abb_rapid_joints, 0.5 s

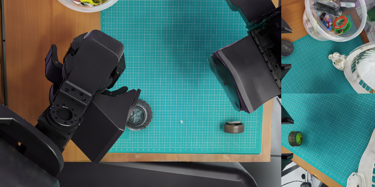R joints -58 -20 85 -51 -87 74 -15, 428 -194 62, -12 -7 -99, 49 -87 0, 52. L joints -9 14 -35 -94 19 60 8, 449 58 52, 52 -23 -82, -50 -86 -7, 57. Camera 453 6 712, -12 -2 -99, 1 -100 2
T_ROB_R: MoveAbsJ [-58.4,-20.0,84.8,-51.0,-87.0,74.2,-14.8], vmax, fine, tool0;
T_ROB_R: g_MoveTo 52.0;
T_ROB_L: MoveAbsJ [-8.6,14.4,-34.7,-94.5,19.4,60.3,7.9], vmax, fine, tool0;
T_ROB_L: g_MoveTo 56.5;

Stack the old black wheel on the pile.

T_ROB_R: g_MoveTo 53.1;
T_ROB_L: MoveAbsJ [-8.6,14.2,-34.5,-94.1,19.3,59.7,8.1], vmax, fine, tool0;
T_ROB_L: g_MoveTo 57.1;
